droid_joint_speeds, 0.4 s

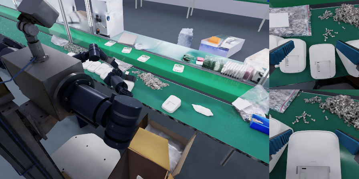R joints 150 -123 5 22 20 -46 -117, 604 34 47, 68 19 -71, 27 -96 0, 89. L joints -124 -103 136 -82 7 88 -40, 605 175 110, 57 -8 -82, -13 -99 0, 92. Camera -248 -624 856, 62 44 -65, 58 -82 0

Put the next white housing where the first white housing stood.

[0.02, 0.03, -0.14, 0.03, 0.11, 0.02, 0.05, 0.00, 0.00, 0.00, 0.00, 0.00, 0.00, 0.00, 0.00, 0.00]
